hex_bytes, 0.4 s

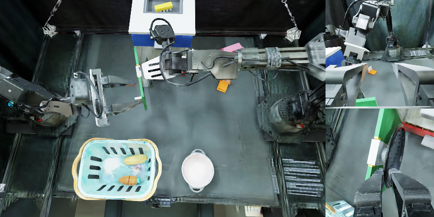R -48 563 328, -52 78 36, 84 37 40, 5. L -82 484 220, 98 6 18, 17 17 -97, 41. Camera 777, -1 94 34, 100 1 0

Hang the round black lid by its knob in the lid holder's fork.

7DB81F83F800800800FFF80080080080080080058D
